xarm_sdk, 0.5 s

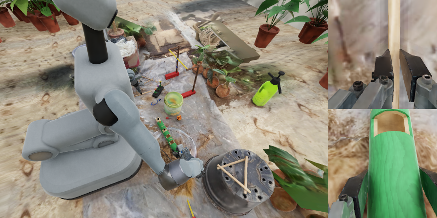R 300 -189 28, -10 72 -68, 99 13 0, 52. L 207 499 15, 26 2 -96, 8 -100 0, 11. Camera 61 -565 1149, 21 56 -80, 94 -35 0
right.set_servo_cartesian([300.2, -188.7, 27.8, 179.8, -46.8, 97.8])
right.set_gripper_position(435)
left.set_servo_cartesian([207.4, 498.9, 14.5, 180.0, -15.3, 4.5])
left.set_gripper_position(89)

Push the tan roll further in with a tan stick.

right.set_gripper_position(95)
left.set_servo_cartesian([204.8, 481.2, 54.1, 181.0, -15.2, -1.6])
left.set_gripper_position(0)
